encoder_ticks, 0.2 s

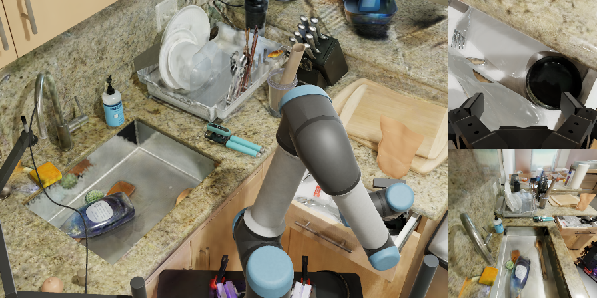R joints -258 -75 138 -163 -60 -71, 340 -359 125, 52 -4 -85, -8 -100 0, 85. Camera -903 99 1563, 73 1 -68, 2 -100 0
-887,1195,3621,190,1367,1243,85

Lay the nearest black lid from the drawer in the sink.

-877,1203,3609,199,1356,1242,45
